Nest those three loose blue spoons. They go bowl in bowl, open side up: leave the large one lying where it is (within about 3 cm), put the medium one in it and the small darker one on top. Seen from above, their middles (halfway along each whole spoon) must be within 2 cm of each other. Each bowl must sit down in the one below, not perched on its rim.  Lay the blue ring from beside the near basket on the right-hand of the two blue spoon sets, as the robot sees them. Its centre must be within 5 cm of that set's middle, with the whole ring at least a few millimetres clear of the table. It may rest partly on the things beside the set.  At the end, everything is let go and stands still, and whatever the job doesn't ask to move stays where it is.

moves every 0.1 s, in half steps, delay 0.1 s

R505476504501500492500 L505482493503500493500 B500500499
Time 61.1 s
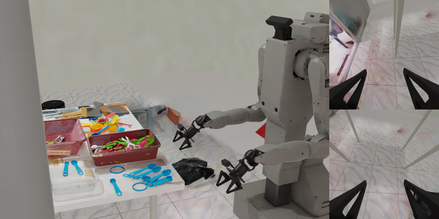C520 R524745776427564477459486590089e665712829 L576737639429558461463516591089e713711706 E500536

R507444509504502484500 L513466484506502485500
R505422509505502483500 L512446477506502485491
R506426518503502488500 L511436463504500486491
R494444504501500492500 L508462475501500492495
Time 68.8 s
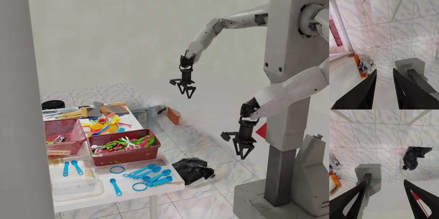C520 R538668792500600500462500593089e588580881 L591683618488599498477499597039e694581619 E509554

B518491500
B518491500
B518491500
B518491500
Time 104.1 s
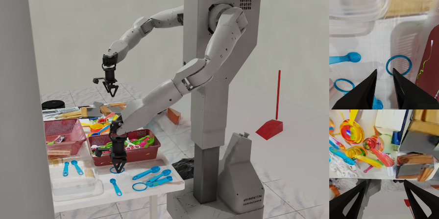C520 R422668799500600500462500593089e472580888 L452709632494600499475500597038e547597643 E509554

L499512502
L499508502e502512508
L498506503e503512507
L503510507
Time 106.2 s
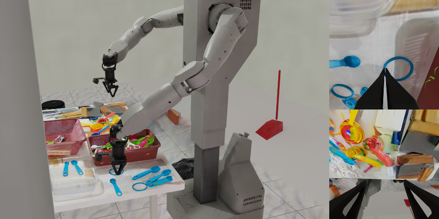C520 R422668799500600500462500593089e472580888 L452713631495600498475501597003e546601646 E509554

L501490505
L502480501
L503452490
L510428471
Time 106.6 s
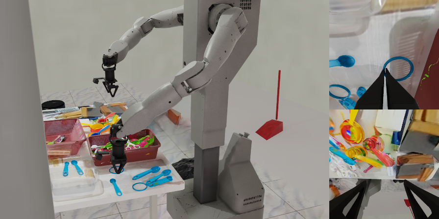C520 R422668799500600500462500593089e472580888 L453712634495600500476499597003e547600645 E509554

L505442468
L497468475
L500490488
L503500507
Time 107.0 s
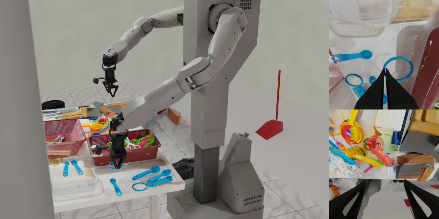C520 R422668799500600500462500593089e472580888 L453703627494600499474499597003e550595640 E509554

L500500507
L500498504
hold
hold
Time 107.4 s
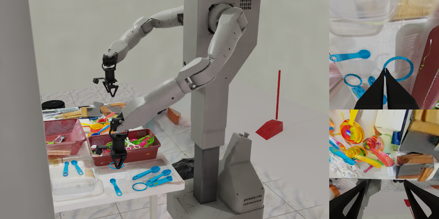C520 R422668799500600500462500593089e472580888 L453703628494600499475499597003e551595640 E509554

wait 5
L510450495498504503497
L522404490499508506497
L522386506499510509497
L510386503496508511497
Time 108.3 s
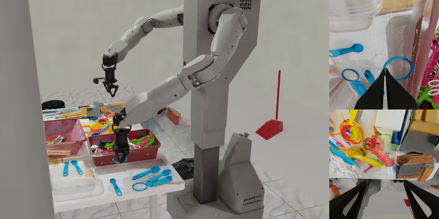C520 R422668799500600500462500593089e472580888 L457696633494600500481498598003e555591636 E509554

L500434539498508511497
L494476571500508507497
L497504587501508503497
L497506563501506503497
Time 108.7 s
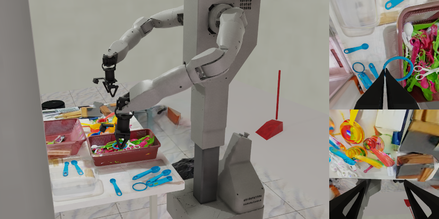C520 R422668799500600500462500593089e472580888 L456683639488599498485500599004e561584630 E509554

L492498556501506505497
L491496560500506504497
L490496574500506504497
L493498554
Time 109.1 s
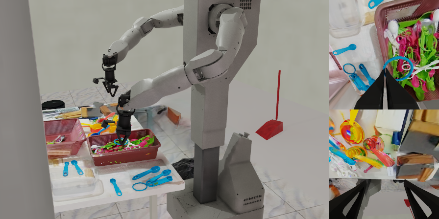C520 R422668799500600500462500593089e472580888 L456683651486599498489501599003e560586631 E509554

L491498560501504505497
L489496564500506507497
L489496575501506505497
L493498559
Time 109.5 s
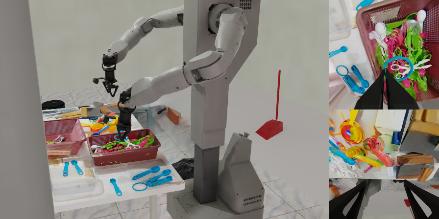C520 R422668799500600500462500593089e472580888 L454683662483598498492501600003e559587633 E509554

L491498560500506504497
L489496564499506506497
L489498575501506505497
L491500560502504504497
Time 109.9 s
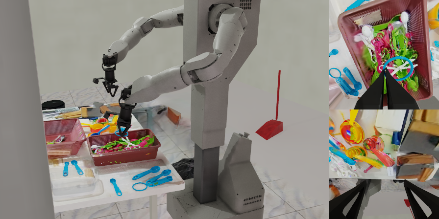C520 R422668799500600500462500593089e472580888 L452683676480598499497501600003e555590635 E509554

L492500563502504501497
L491498565500504500497
L488498574500506500497
L490498562
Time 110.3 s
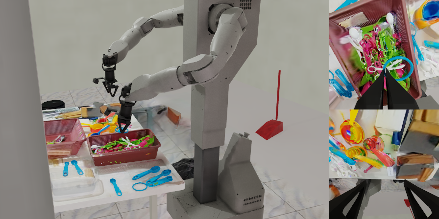C520 R422668799500600500462500593089e472580888 L452683686480598499499501600003e552592638 E509554

L490500562501504498497
L490502566500504496497
L489502575
L490500562
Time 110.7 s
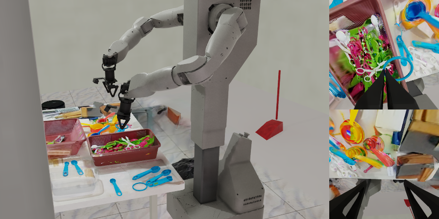C520 R422668799500600500462500593089e472580888 L450683698482598499502501600003e546594642 E509554

L493500561501504498497e465500523
L493502566500504496497e460498527
L489500573499506497497
L483494560
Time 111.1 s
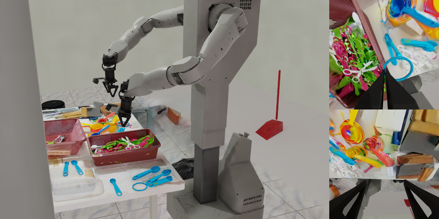C520 R422668799500600500462500593089e472580888 L450685711485599500505501600003e539596647 E509554

L485496556502502501497
L488500563501502498497
L487504572499504497497
L490502559
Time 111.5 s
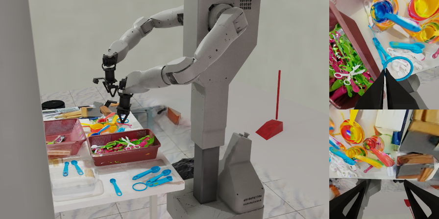C520 R422668799500600500462500593089e472580888 L447684722486599500508501600003e533598653 E509554

L493514559502504497497
L494528552500502496497e466508540
L493532547499502495497e467508543
L493520542
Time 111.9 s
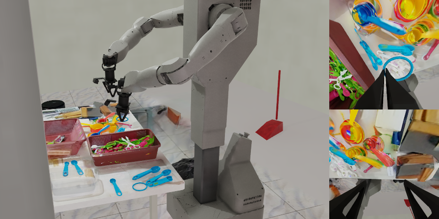C520 R422668799500600500462500593089e472580888 L446688733489599501511501599003e527600661 E509554

L491518527501500498497
L495524509499500497497
L495526497498498496497
L499522497
